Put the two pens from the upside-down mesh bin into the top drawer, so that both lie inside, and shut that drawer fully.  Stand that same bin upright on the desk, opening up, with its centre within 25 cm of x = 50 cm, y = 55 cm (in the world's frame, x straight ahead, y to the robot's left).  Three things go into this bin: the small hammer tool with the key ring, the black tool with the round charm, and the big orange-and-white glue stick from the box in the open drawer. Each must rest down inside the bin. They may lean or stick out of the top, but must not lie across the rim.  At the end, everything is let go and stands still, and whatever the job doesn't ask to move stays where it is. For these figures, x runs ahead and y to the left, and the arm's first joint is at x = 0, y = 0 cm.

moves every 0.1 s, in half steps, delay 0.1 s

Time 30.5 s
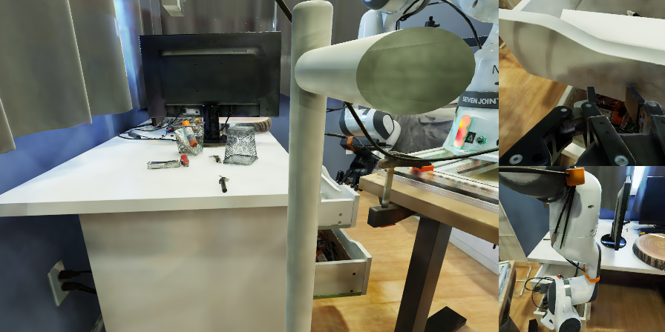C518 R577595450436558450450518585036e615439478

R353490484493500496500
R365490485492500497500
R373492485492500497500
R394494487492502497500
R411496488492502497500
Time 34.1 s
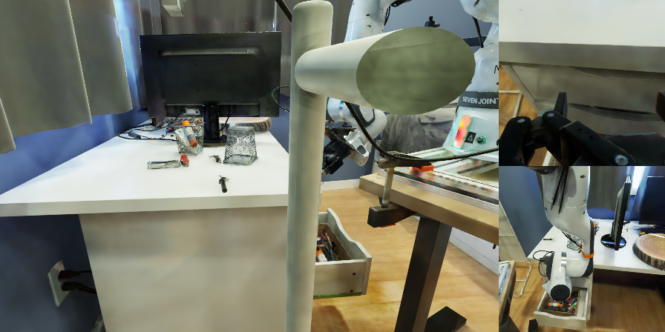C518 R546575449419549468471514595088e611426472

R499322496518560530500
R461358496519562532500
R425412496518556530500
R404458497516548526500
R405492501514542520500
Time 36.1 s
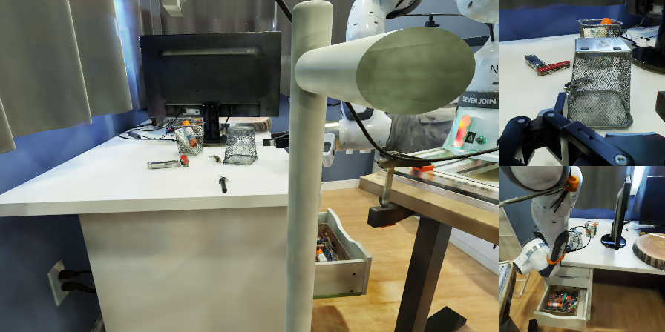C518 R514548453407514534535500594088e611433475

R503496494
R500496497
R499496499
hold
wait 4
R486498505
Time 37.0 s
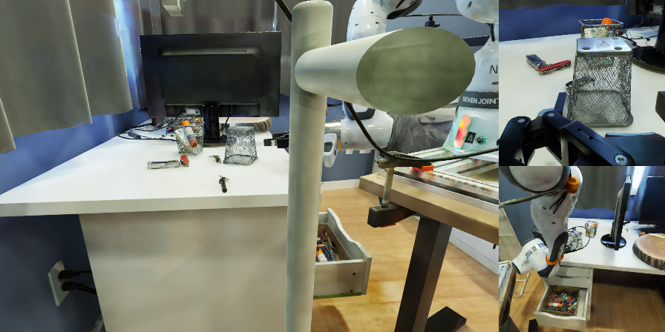C518 R515547452407514534534500594088e612433475

R471498510
R454498516e504514507
R440502521e505520509
R436510522
R438518525
R443524524496502496500e509544519
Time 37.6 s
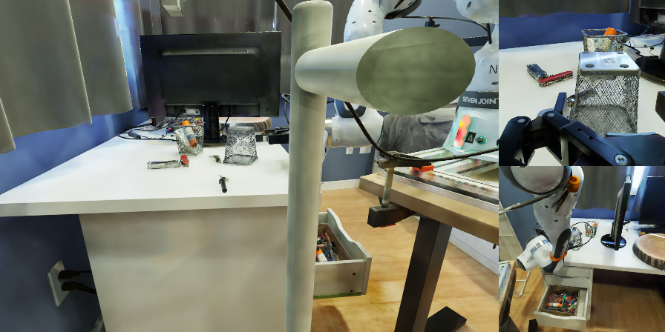C518 R508544454406511533533499594088e612433475

R447528523496502493500e511548520
R451532521496504493500
R455534523495504494500
R464538517495504494500
R468542513495504494500e512562522
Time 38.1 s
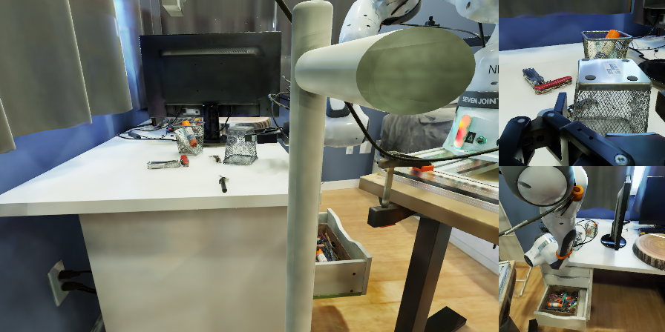C518 R500545457406511533533500594088e613438477

R474542508497502494500e516562523
R479542506497502494500
R484538507
R487534504
R489526502e519544515
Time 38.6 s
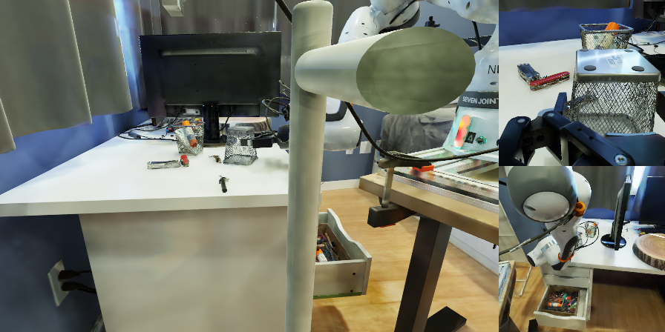C518 R497549458407512534534499594088e614443479

R490520501e518536513
R491518503
R491518503
R490518501
R490514501
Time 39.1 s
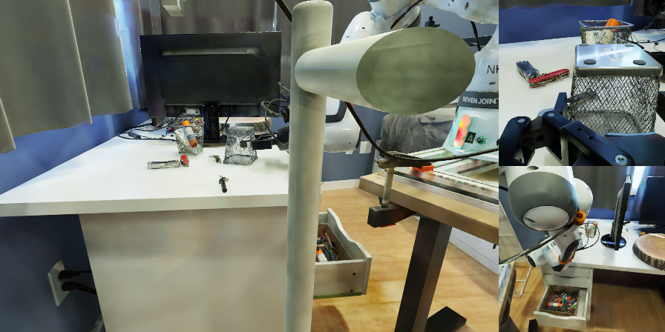C518 R497550458407513534534499594088e615447480

R493510501
R497506500
hold
hold
hold
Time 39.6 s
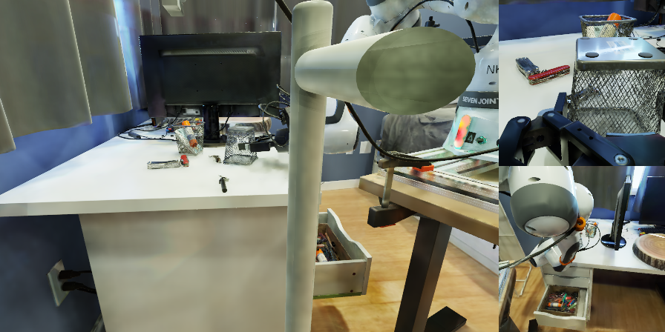C518 R496552458407514534534500594088e616449481

hold
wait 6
R501496499500500500460
R501496499500500500460
R501496499500500500460
R501496499500500500460e518512508
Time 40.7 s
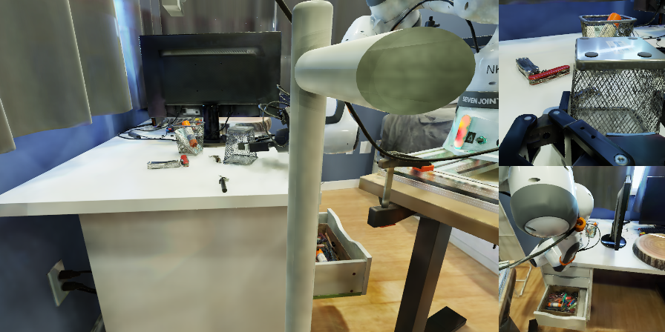C518 R496552458407514534534500594082e616449481

R503486500500500500460e525508509
R503476500500500500460
R501454501
R503434500
R507428499480500508490e559472510
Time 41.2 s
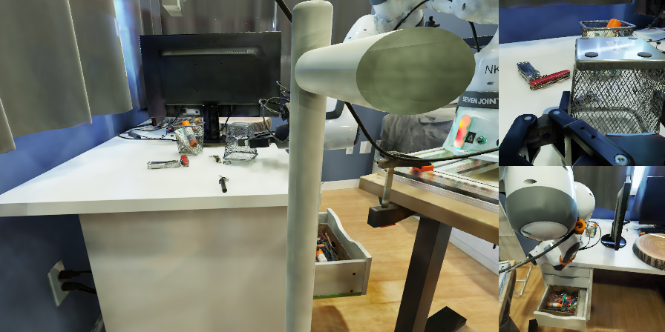C518 R496548458407514533534500594082e620448482

R514428500461500512490e573476511
R524440505431500521490
R532452508411500529490
R534468507399500535490
R532480505388502539490
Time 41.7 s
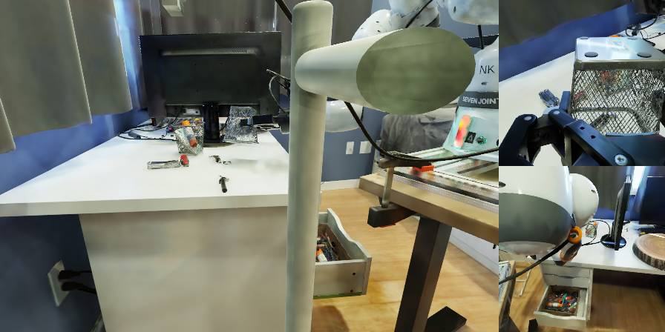C518 R498536458405514527530533590082e634447484

R528492501383502539490
R524496499380502542490e589594504
R520498501379504540490e579594499
R517498500379504540490
R514500500379502540490
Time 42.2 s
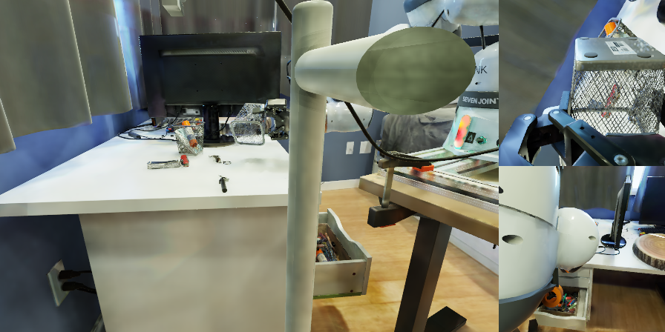C518 R505534458402508518515588545082e651456485

R514500503379502540490e550572489
R515500508377502539490e539560488
R517504506379500537490
R518504505379500537490
R520504506379500537490e520536492
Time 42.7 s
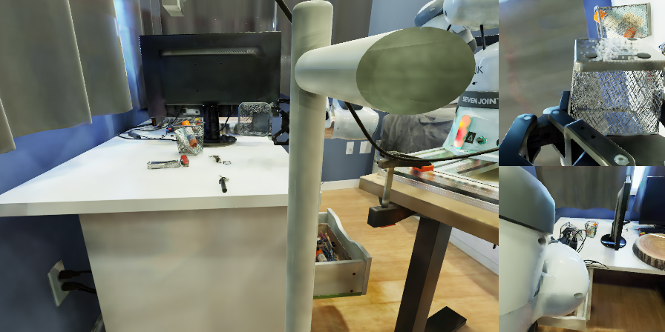C518 R510533458401497515493596473082e662466483

R522506506380502536490e513528493
R523506503383502536490
R521506502390502535490
R523508503396502535490e500516497
R522510506404504533490e493508501
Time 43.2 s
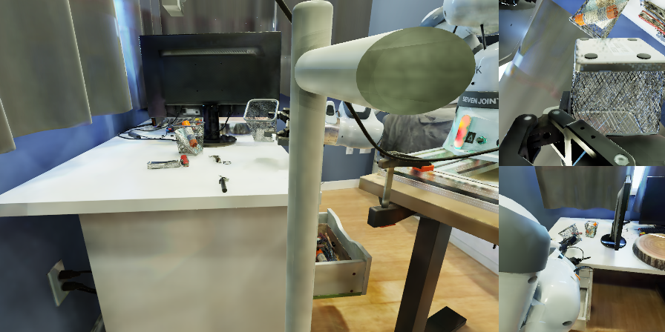C518 R514535459402491518480552417082e666471482

R521514502413504530490
R514532498431502523490
R510550496449502518490e452508513
R503564497467502515490e432506518
R496572498483502511490
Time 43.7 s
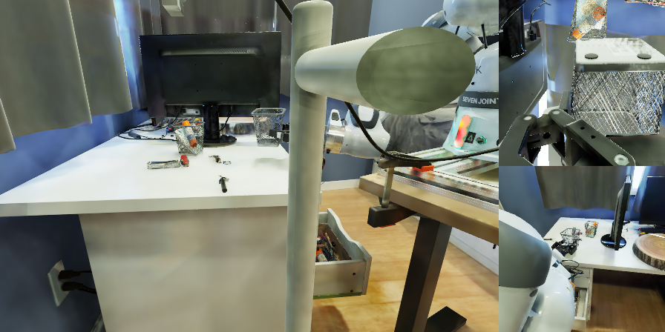C518 R519541460404488526474506404082e666474481

R489562500491498508490
R487548501496498507490e417496517
R490536504498500507490e423490515
R493532501498500507490
R493522501
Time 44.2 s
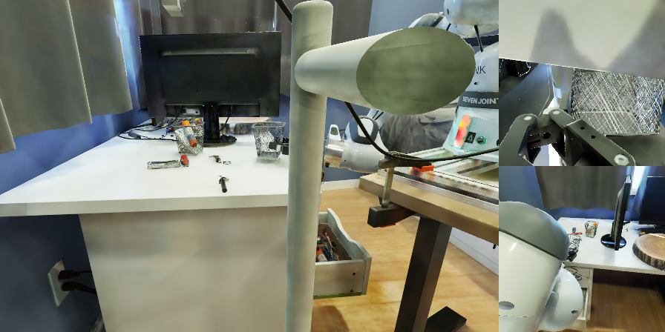C518 R519551459404488526474501404082e657475483

R496512504e456484509
R498506507e466484507
R500504506
R500504506
R500504506
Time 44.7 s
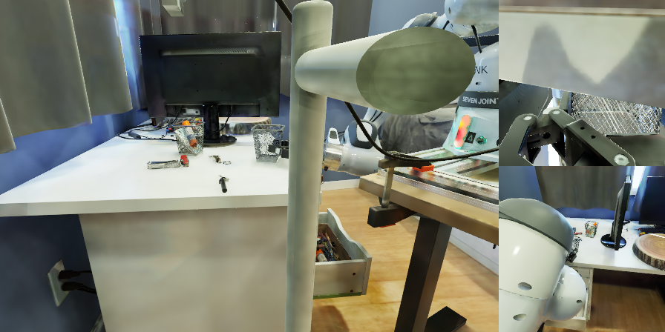C518 R518552459404486526474500403082e653475484

R498504504
R497504503
R497504503
hold
hold
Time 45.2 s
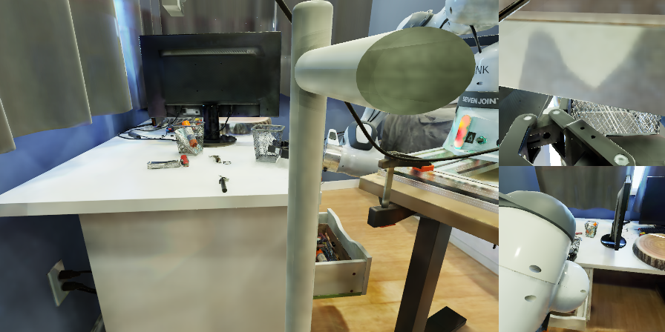C518 R518552459404485525474500403081e650473485

hold
hold
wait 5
R503502500499502499514
R503502500499502499507
R503502500499502499507e481484504
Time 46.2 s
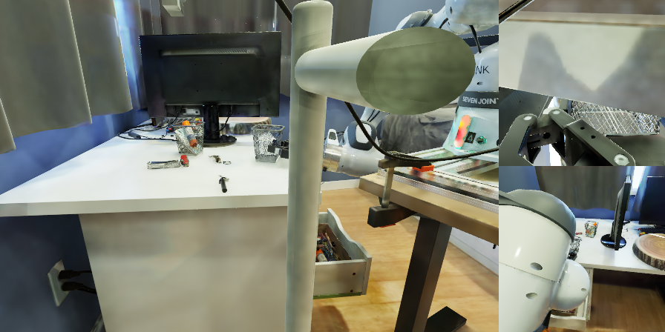C518 R518553460404486526474500403084e649473485

Re476480504
R512492492
R519488485
R533484483
R547482483e497452506
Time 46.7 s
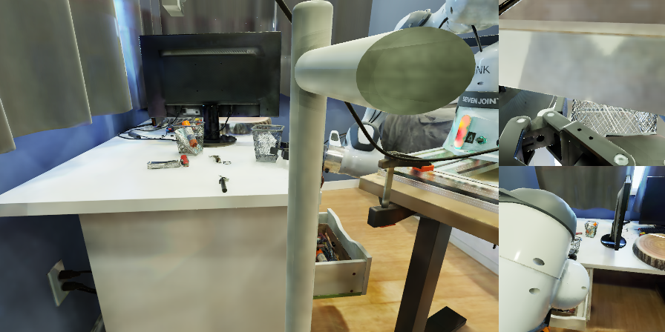C518 R520554459405487528472498404088e649472485

R570474478506494500500e510442505
R589466471507492502500
R572452471527476497500
R553440477545462493500
R527428485571444488500
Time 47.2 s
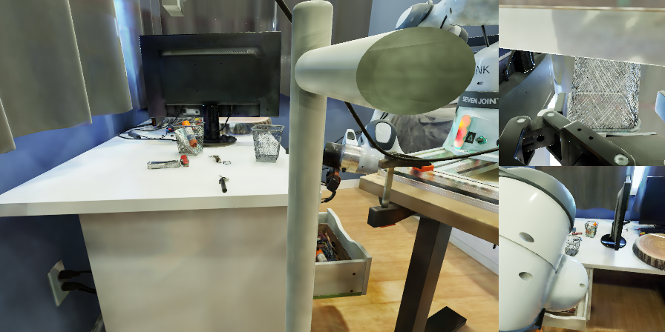C518 R532552456404487524475503403088e650463485

R512426483588428483500
R502424479605416478500
R495420474617408475500
R495422472625408475500
R498426472629408477500
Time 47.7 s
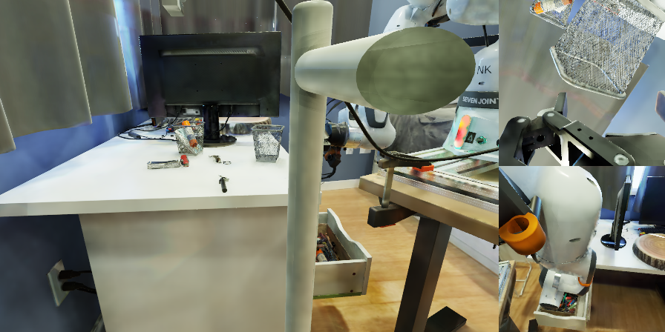C518 R535540456402493480514554417088e644434481

R504430475632412480500
R511436479632414483500
R512444483632414485500
R510452488631414487500
R493470493628410490500
